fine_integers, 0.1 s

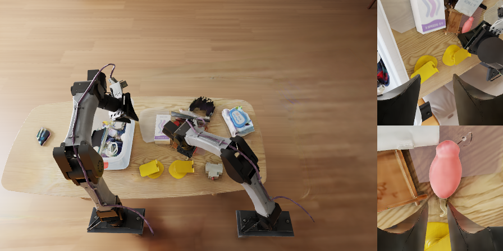R 298 23 20, 30 -17 -94, -49 -87 0, 24. L 359 257 230, 28 -53 -80, -9 -84 53, 43. Camera -129 11 961, 53 1 -85, 2 -100 0
29789,2298,2020,29081,-7598,5114,2428,35860,25686,22962,25413,-89,3976,4287

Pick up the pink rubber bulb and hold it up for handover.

29635,2062,1926,29007,-7513,4976,2384,34728,22773,23736,24974,-55,3683,4180
